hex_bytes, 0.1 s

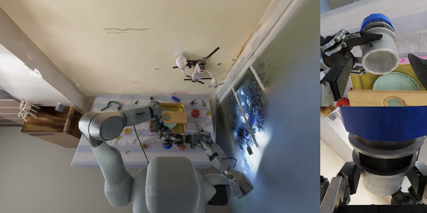R 20 1093 276, -98 -21 0, 12 -53 -84, 56. L 19 1058 283, 24 95 -17, -95 27 13, 73. Camera 1293, -1 90 43, 100 1 0

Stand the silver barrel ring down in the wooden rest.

8008008008008008009418097FE86F8118037FC497
